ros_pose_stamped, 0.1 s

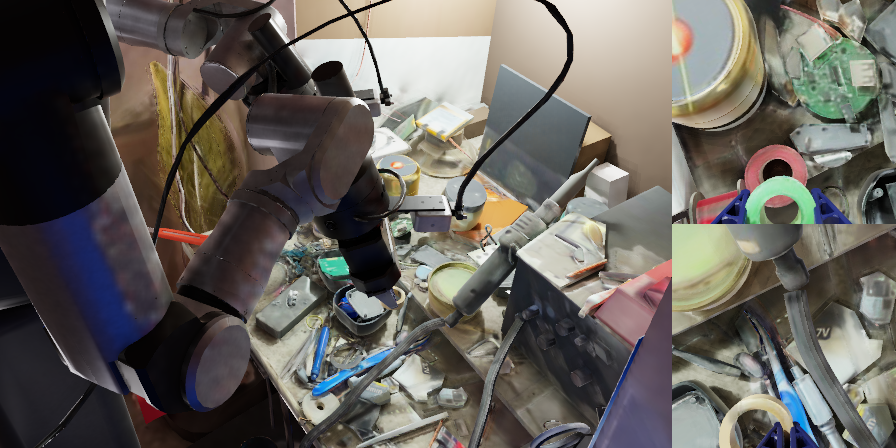R 348 -143 119, 37 -16 -91, -41 -91 -1, 5. L 425 84 113, 50 -24 -83, -43 -90 0, 29. Camera -5 -621 779, 37 65 -67, 87 -49 0
right_pose: {position: {x: 0.3481, y: -0.1426, z: 0.1190}, orientation: {x: 0.956, y: -0.206, z: 0.204, w: 0.041}}
right_gripper: {position: 0.0051}
left_pose: {position: {x: 0.4246, y: 0.0836, z: 0.1128}, orientation: {x: 0.934, y: -0.208, z: 0.283, w: 0.064}}
left_gripper: {position: 0.0289}

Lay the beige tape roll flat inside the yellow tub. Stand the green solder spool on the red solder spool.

right_pose: {position: {x: 0.3817, y: -0.1318, z: 0.1199}, orientation: {x: 0.946, y: -0.249, z: 0.201, w: 0.049}}
right_gripper: {position: 0.0000}
left_gripper: {position: 0.0000}
